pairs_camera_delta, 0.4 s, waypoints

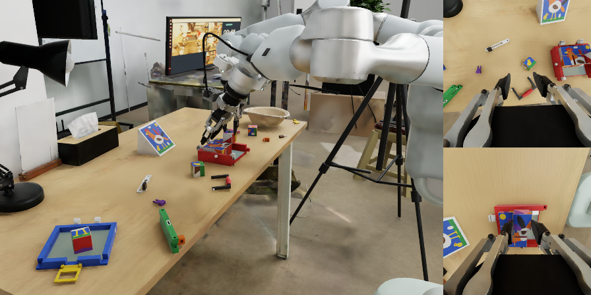R 30 -57 1358, 0 94 34, 90 16 -42, 38. L -39 -23 1088, -44 71 54, 46 -34 82, 46. Camera 484, 0 -94 -33

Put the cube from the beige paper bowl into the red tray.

R: position x=-1 y=+12 z=-3 rotation rx=-0.1 ry=-0.2 rz=-0.2 grip=-10 | L: position x=+0 y=+0 z=+0 rotation rx=+0.0 ry=+0.0 rz=+0.0 grip=+1
